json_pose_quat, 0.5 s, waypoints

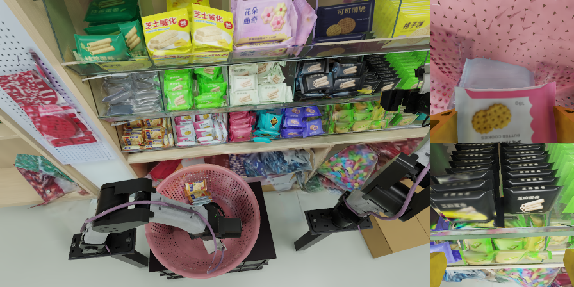R 272 -571 302, 84 -1 -55, -1 -100 -1, 94. L 52 65 -39, 40 9 -91, -37 93 -7, 69. Camera -193 26 846, 54 -3 -84, -9 -100 -2
{"right": {"position": [0.272, -0.571, 0.302], "rotation": [0.001, -0.880, 0.008, -0.475], "gripper": 0.094}, "left": {"position": [0.052, 0.065, -0.039], "rotation": [0.209, -0.192, 0.959, 0.005], "gripper": 0.069}}

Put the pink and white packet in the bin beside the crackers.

{"left": {"position": [0.066, 0.060, 0.036], "rotation": [0.213, -0.406, 0.886, -0.072], "gripper": 0.066}}
